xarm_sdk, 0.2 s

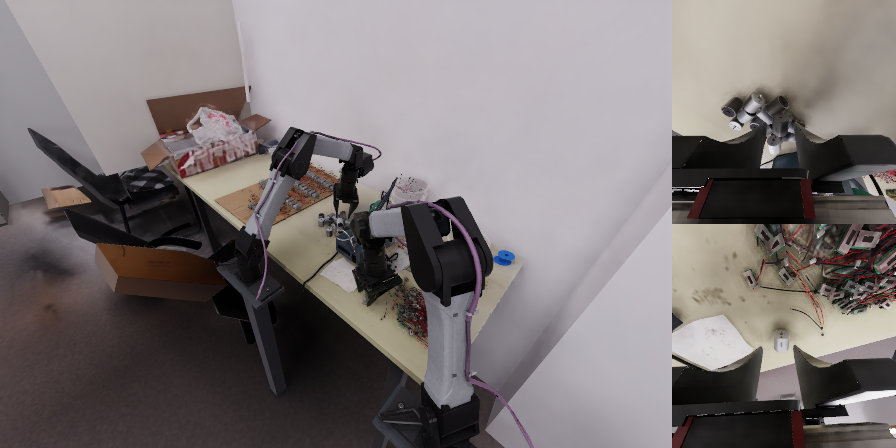R 172 -1 27, 16 -6 -98, -42 -91 -1, 48. L 414 304 40, 2 21 -98, 69 -71 -14, 44. Camera -263 -290 647, 59 55 -59, 68 -73 0
right.set_servo_cartesian([171.7, -1.2, 27.3, -179.1, -10.0, -25.1])
right.set_gripper_position(470)
left.set_servo_cartesian([413.9, 304.2, 39.6, -171.9, -9.1, 42.6])
left.set_gripper_position(427)

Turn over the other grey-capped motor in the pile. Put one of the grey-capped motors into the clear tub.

right.set_servo_cartesian([174.2, -8.7, 18.0, -181.0, -9.7, -26.2])
right.set_gripper_position(460)
left.set_servo_cartesian([414.6, 304.6, 35.6, -171.5, -8.7, 42.5])
